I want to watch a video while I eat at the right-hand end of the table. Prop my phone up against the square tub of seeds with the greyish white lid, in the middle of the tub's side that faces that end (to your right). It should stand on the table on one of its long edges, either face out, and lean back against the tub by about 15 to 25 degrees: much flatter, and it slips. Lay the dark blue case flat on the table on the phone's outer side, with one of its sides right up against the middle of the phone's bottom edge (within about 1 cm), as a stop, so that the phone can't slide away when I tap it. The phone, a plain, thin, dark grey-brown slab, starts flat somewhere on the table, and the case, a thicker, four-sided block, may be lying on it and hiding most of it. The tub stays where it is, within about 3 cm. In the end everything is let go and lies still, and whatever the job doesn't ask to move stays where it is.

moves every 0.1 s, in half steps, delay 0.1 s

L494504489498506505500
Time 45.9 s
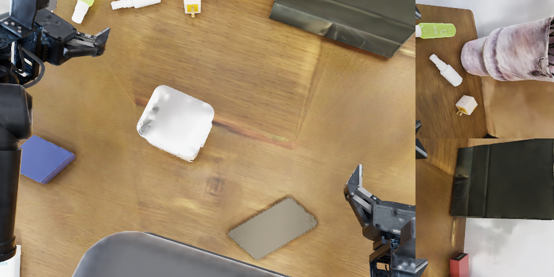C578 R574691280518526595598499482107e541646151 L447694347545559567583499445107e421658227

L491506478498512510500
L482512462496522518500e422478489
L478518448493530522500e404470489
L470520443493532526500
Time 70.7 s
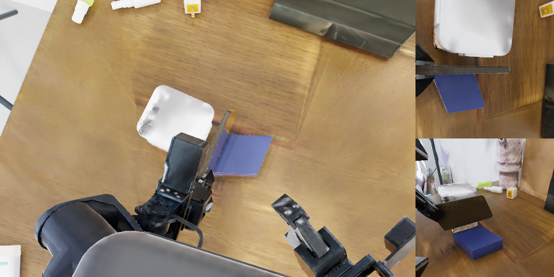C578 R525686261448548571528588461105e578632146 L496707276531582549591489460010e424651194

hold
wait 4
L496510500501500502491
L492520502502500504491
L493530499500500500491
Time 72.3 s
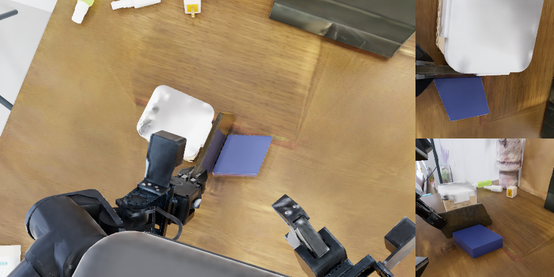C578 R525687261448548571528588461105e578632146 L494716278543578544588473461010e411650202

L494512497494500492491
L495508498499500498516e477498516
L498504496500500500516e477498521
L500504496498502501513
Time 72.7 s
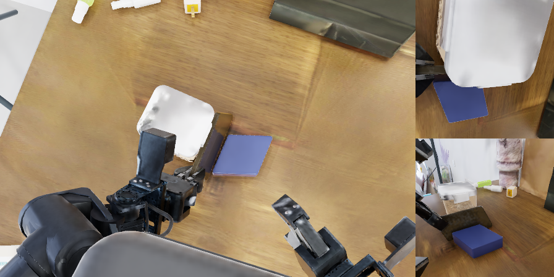C578 R525687261448548571528588461105e578632146 L494718278546578543587469462021e408650203

L500504496
L500504496
L498504496
L499502498
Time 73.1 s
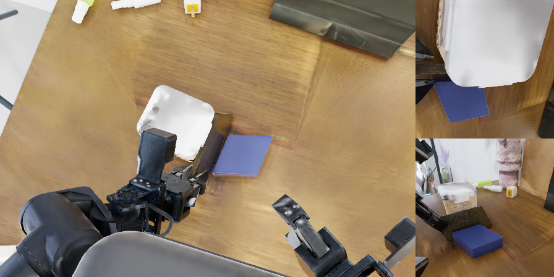C578 R525687261448548571528588461105e578632146 L494718278546578542587469462024e407649204

hold
L488480486
L476458476
L461434464
L450420456
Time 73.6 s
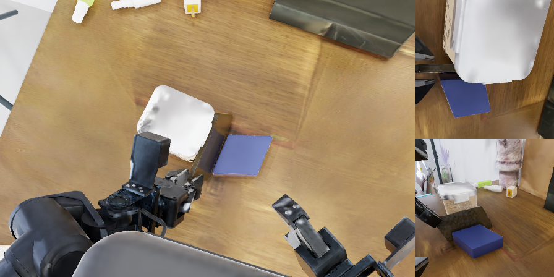C578 R525687261448548571528588461105e578632146 L490710273546578542587469462024e403646201

L466450470
L487486489
hold
hold
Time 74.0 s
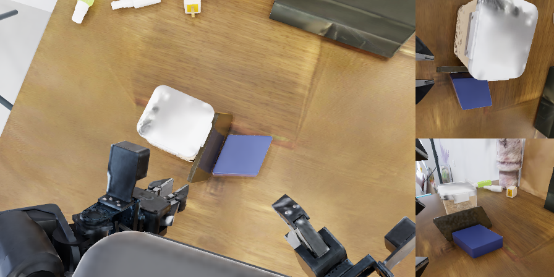C578 R525687261448548571528588461105e578632146 L486704270546578542587469462024e398641197

hold
hold
hold
hold
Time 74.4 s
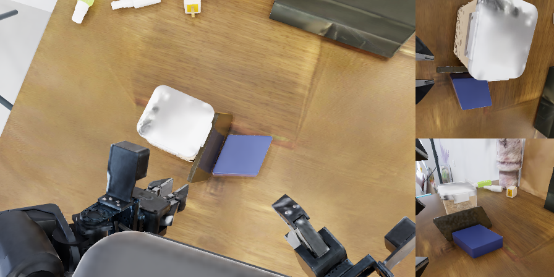C578 R525687261448548571528588461105e578632146 L485704270546578542587469462024e398641197

hold
hold
hold
hold
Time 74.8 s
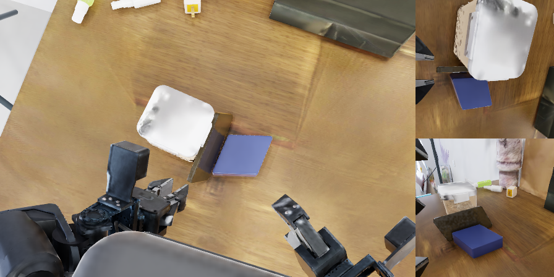C578 R525687261448548571528588461105e578632146 L485704270546578542587469462024e398641197

hold
hold
hold
hold
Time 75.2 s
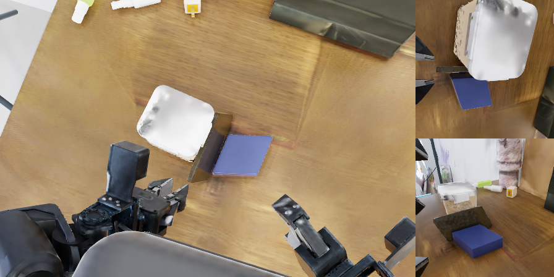C578 R525687261448548571528588461105e578632146 L485704270546578542587469462024e398641197

done
